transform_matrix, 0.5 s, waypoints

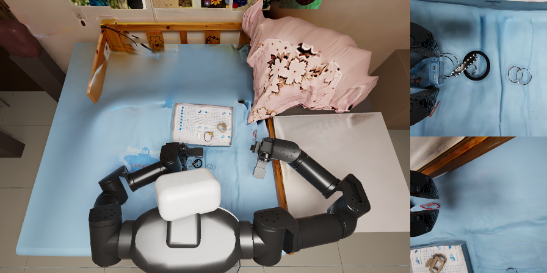R 422 -317 200, 34 -3 -94, 26 96 6, 16. L 388 57 46, -1 -14 -99, -100 3 0, 50. Camera -1 -46 1320, 40 -1 -91, 0 -100 1
right matrix: -0.902 0.262 0.342 0.422 0.267 0.963 -0.035 -0.317 -0.338 0.060 -0.939 0.200; gripper: 0.016
left matrix: -0.025 -1.000 -0.008 0.388 -0.990 0.026 -0.140 0.057 0.140 0.005 -0.990 0.046; gripper: 0.050

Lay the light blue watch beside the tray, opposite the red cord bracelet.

right matrix: -0.903 0.262 0.342 0.422 0.266 0.963 -0.035 -0.317 -0.338 0.060 -0.939 0.200; gripper: 0.017
left matrix: -0.026 -1.000 -0.007 0.388 -0.990 0.027 -0.141 0.057 0.141 0.004 -0.990 0.063; gripper: 0.044
